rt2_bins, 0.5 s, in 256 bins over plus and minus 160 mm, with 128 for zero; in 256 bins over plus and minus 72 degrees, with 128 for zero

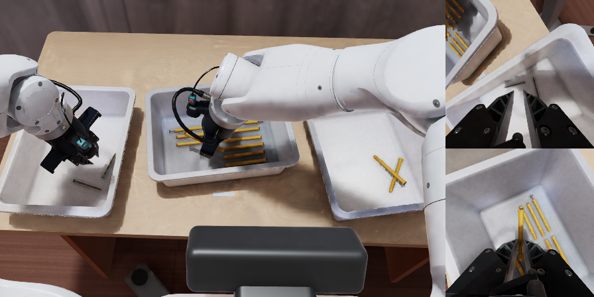R 466 69 68, 16 26 -95, 94 -33 6, 7. L 409 310 97, 11 -17 -98, -81 55 -18, 15. Camera -10 32 835, 51 1 -86, 1 -100 0

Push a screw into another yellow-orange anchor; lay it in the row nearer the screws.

0 137 140 100 103 140 168 255 118 164 106 143 137 154 204
